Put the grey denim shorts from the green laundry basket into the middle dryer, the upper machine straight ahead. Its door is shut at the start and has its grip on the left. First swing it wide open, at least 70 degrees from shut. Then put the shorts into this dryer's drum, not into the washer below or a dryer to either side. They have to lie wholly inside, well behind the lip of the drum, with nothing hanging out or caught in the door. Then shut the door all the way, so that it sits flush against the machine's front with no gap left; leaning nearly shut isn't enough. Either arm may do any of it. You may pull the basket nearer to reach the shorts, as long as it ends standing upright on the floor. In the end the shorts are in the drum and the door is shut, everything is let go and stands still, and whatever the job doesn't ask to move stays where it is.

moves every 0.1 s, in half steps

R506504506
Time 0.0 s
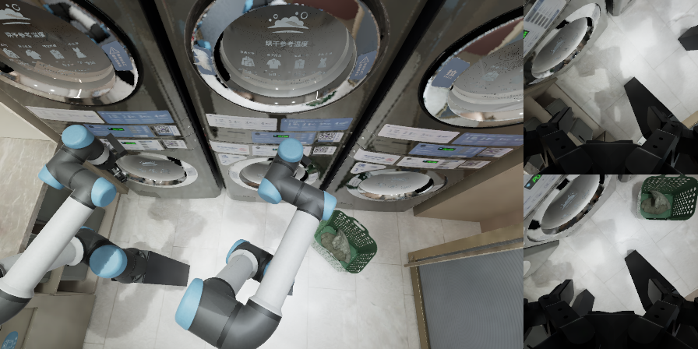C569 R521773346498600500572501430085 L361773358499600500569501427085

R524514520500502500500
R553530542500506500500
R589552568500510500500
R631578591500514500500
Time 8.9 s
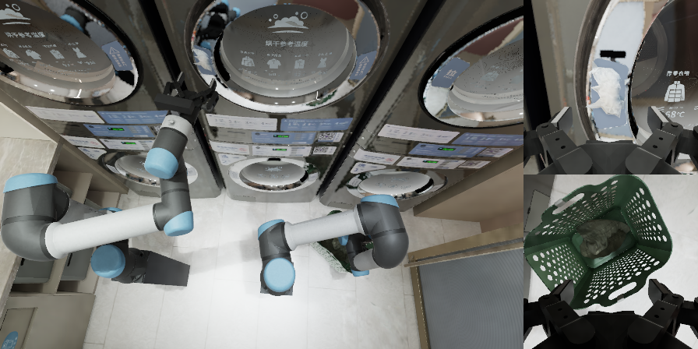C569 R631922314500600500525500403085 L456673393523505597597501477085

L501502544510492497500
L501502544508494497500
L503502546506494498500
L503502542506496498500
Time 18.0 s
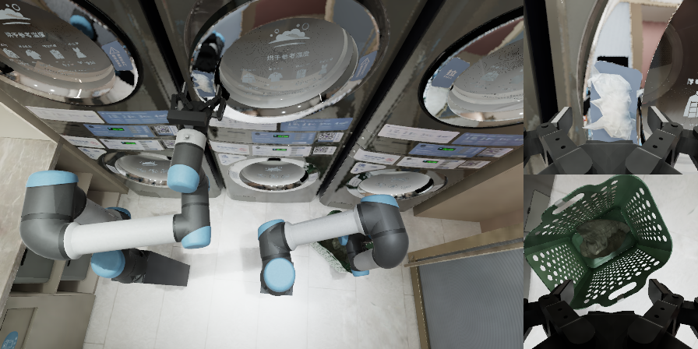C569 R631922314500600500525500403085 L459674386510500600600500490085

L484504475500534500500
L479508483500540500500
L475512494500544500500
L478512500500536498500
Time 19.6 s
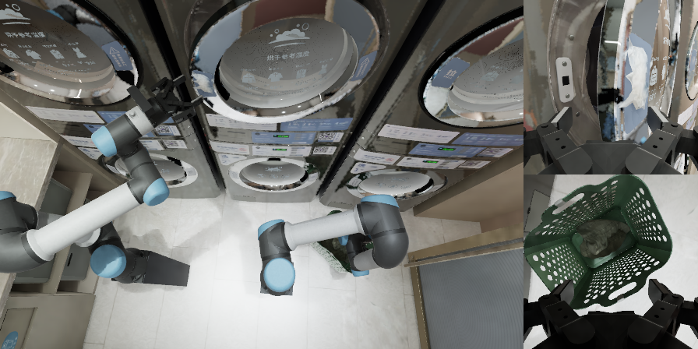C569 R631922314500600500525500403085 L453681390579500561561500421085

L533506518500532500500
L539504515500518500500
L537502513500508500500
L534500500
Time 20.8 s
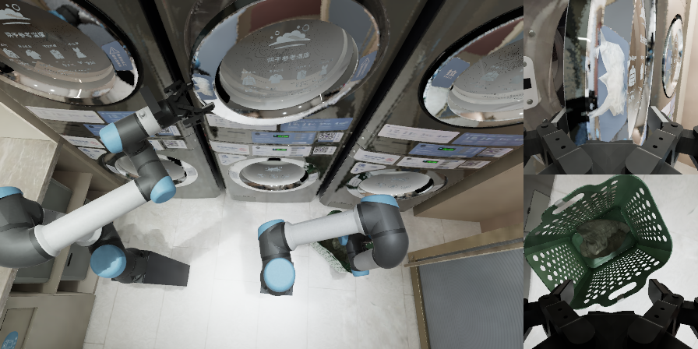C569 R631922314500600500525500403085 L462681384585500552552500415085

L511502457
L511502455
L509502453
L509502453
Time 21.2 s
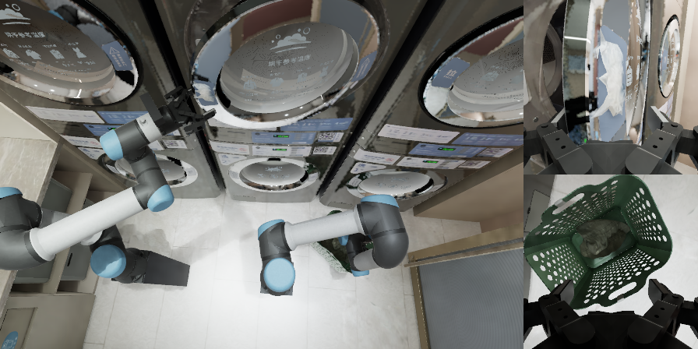C569 R631922314500600500525500403085 L463681379585500552552500415085

L508502451
L509502455
L509502455
L511502457500498500500
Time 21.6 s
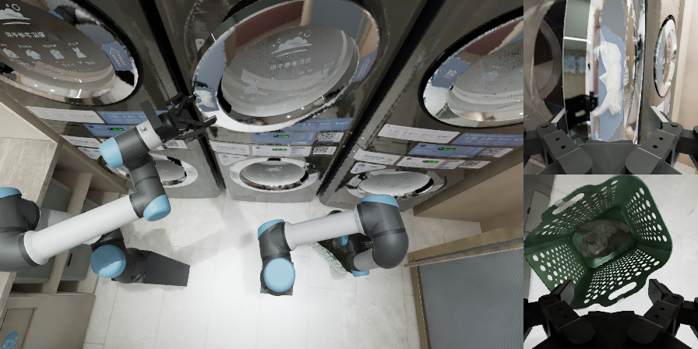C569 R631922314500600500525500403085 L464681374585500552552500415085

L513502455
L513502455
L515502453
L515502453
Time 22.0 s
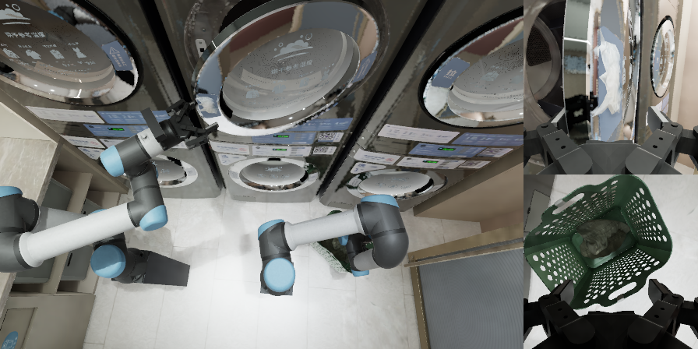C569 R631922314500600500525500403085 L466681367585500553553500415085

L515502453500498500500
L513502457
L513500457
L515500457
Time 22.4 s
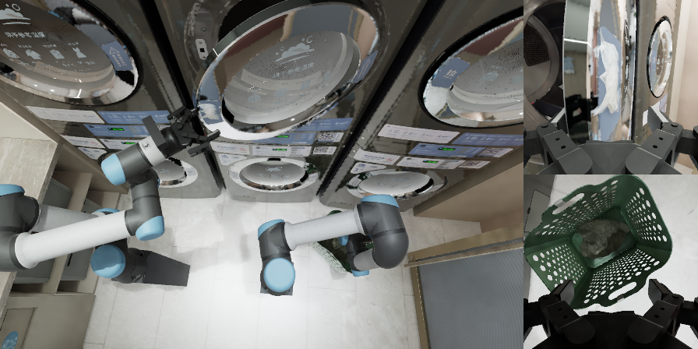C569 R631922314500600500525500403085 L467681362585500553553500415085

L515500457500498502500
L517502457
L517502455500496502500
L519502455
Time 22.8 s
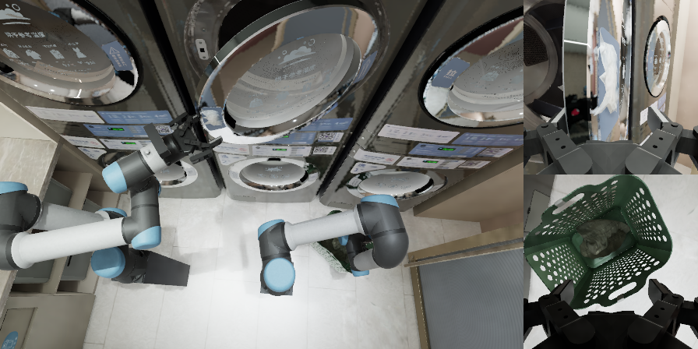C569 R631922314500600500525500403085 L469681357584500554554500416085

L519502455
L517502459
L517502459
L519502459
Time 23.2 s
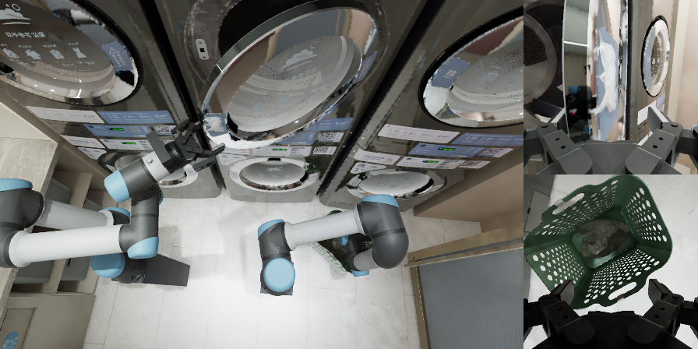C569 R631922314500600500525500403085 L471681351584500555555500416085

L521502456498498500500
L521502456
L523502454
L523502454
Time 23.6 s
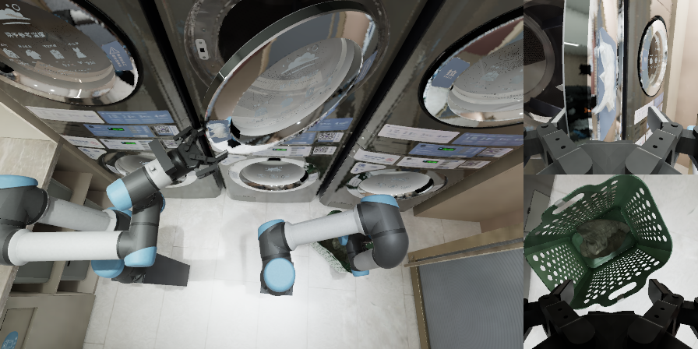C569 R631922314500600500525500403085 L473681346583500556556500417085

L523502454
L521502458500498500500
L521502460
L521502460
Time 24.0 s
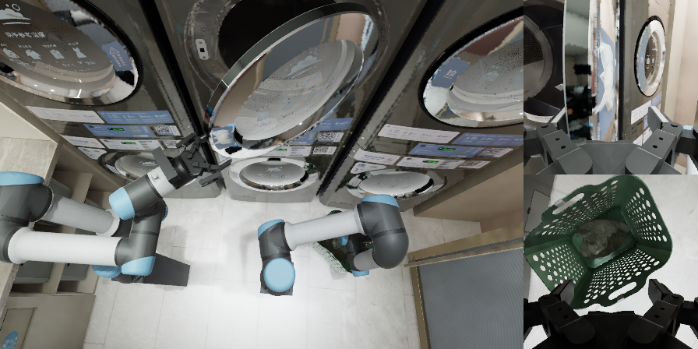C569 R631922314500600500525500403085 L476681341583500556556500417085

L523502458
L527502458500498500500
L527502458
L529500458
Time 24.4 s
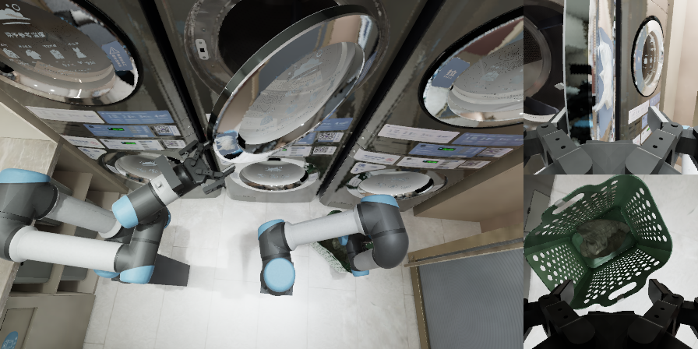C569 R631922314500600500525500403085 L478681336582500557557500418085

L529500456500498500500
L525498460
L527498462
L527498462500498500500
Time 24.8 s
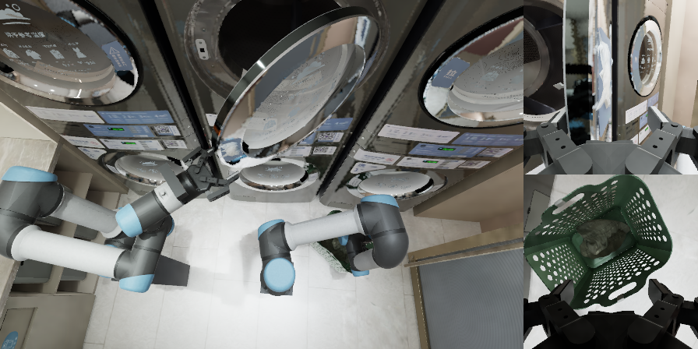C569 R631922314500600500525500403085 L481681331582500557557500418085

L529498462
L531500460
L531500460500498500500
L533500458
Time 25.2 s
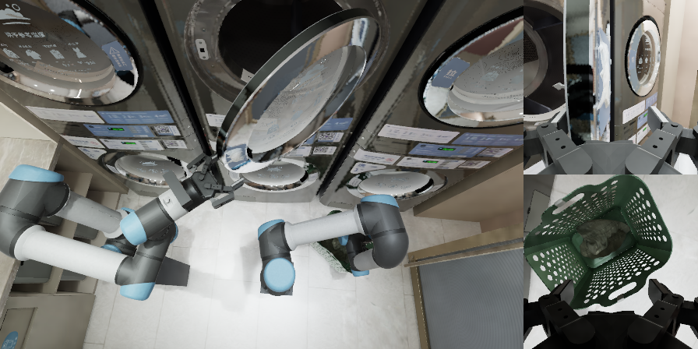C569 R631922314500600500525500403085 L484681327582500558558500418085

L533498458500496500500
L529498464
L529498464
L529498464
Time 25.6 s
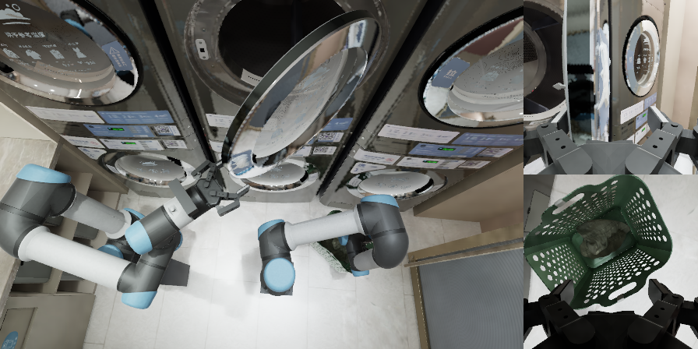C569 R631922314500600500525500403085 L488681322581500559559500419085

L531500464
L533500461
L535500461
L535500461500498500500
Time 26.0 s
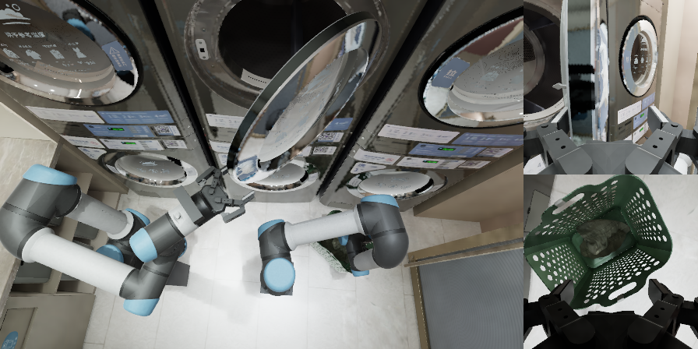C569 R631922314500600500525500403085 L491681318581500559559500419085

L535498461
L530498468
L532498468
L534500467
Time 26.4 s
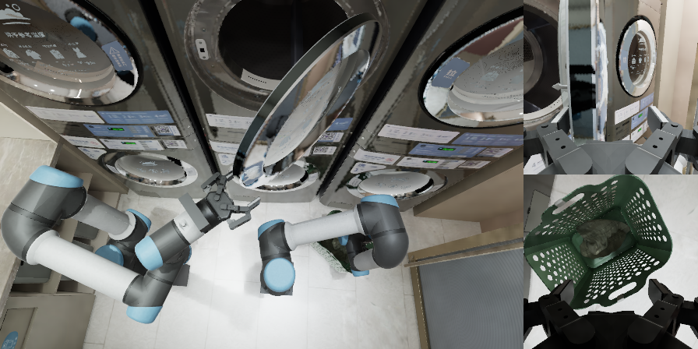C569 R631922314500600500525500403085 L495681314580500560560500420085

L536500465500498500500
L538500465
L537500463
L539500463500496500500
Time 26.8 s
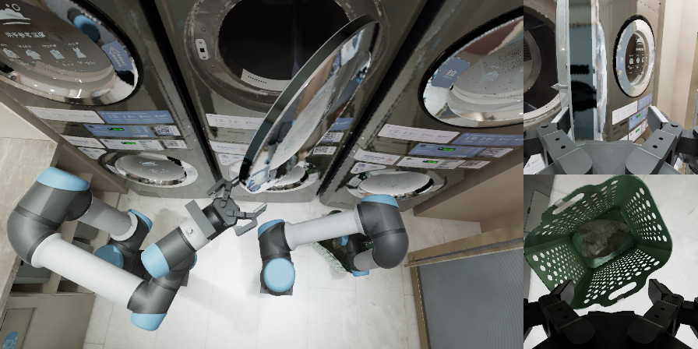C569 R631922314500600500525500403085 L498681310580500560560500420085

L539500463
L534500469
L534500469
L536500469
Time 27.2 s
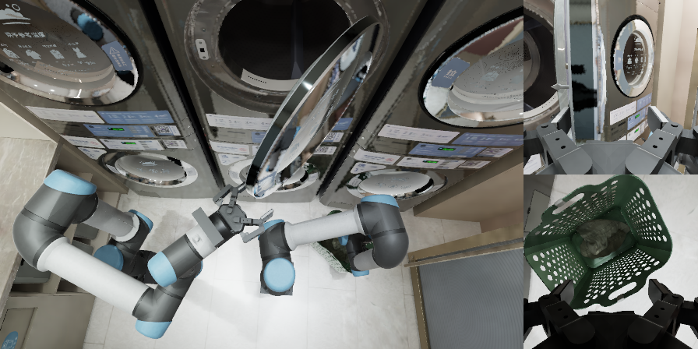C569 R631922314500600500525500403085 L502681306579500561561500421085

L538500469
L540500467
L542500467500498500500
L542500467
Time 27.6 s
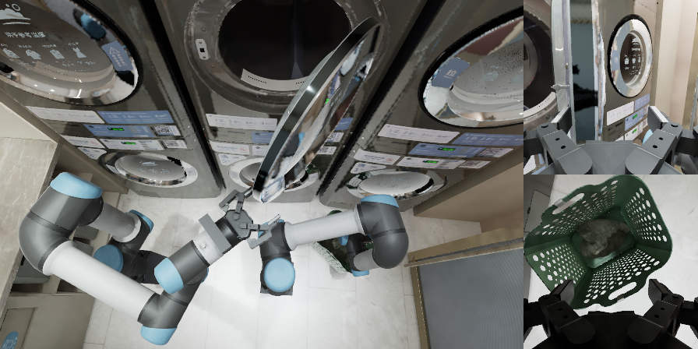C569 R631922314500600500525500403085 L506681303579500562562500421085

L542500467
L536500471
L536500473
L538500473500498500500
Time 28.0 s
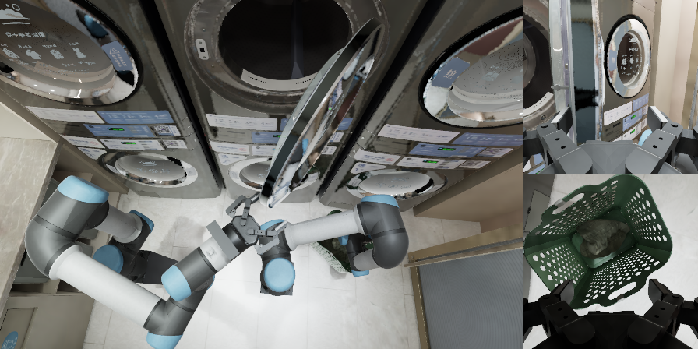C569 R631922314500600500525500403085 L511681299578500562562500422085

L540500471
L542500471
L544502469500498500500
L546502469
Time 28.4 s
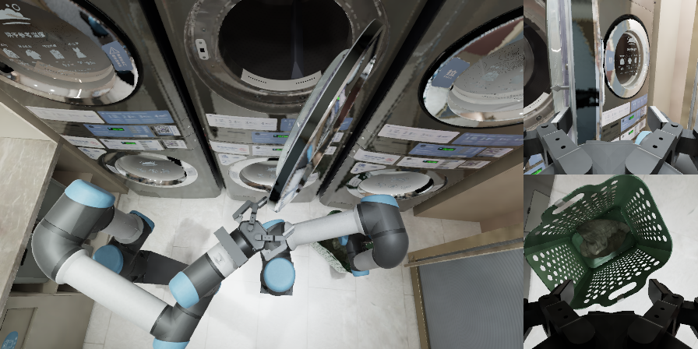C569 R631922314500600500525500403085 L515681296578500563563500422085

L546502469500496500500
L540502473
L540502475
L540502475
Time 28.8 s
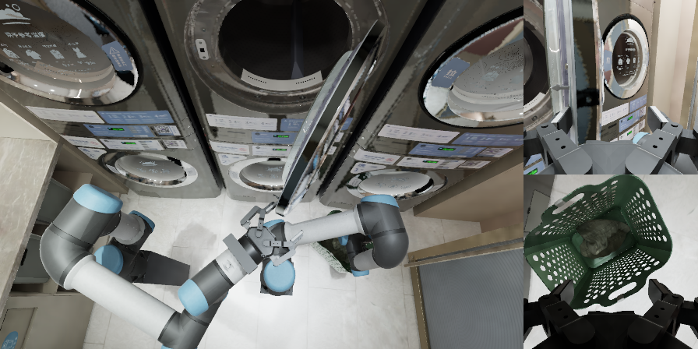C569 R631922314500600500525500403085 L520681293577500564564499423085

L542502475
L544502475
L546502475
L548502474500498502500
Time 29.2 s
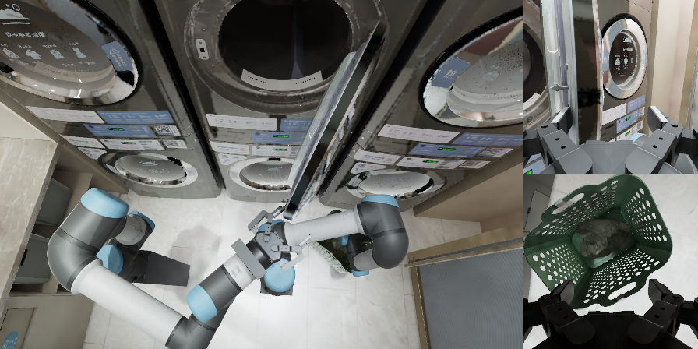C569 R631922314500600500525500403085 L524681290577500564564499423085

L548502472
L542502477
L542502477
L543502479
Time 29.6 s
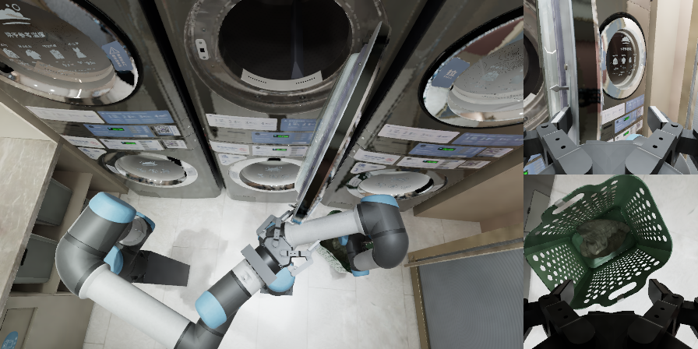C569 R631922314500600500525500403085 L529681287576500565565500424085

L545502479500498500500
L547502479
L549502478
L549502478
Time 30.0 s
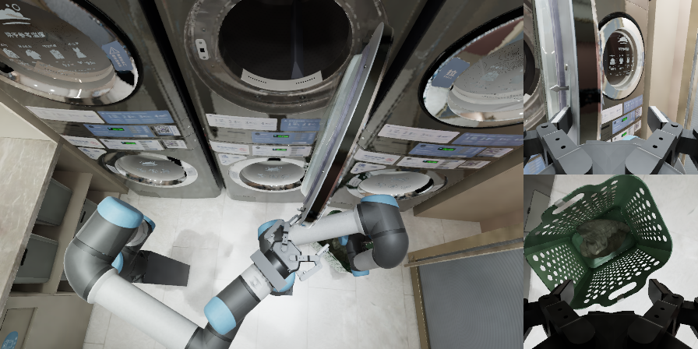C569 R631922314500600500525500403085 L534681285576500565565500424085

L549502478500496500500
L543502483
L543504483
L545504485
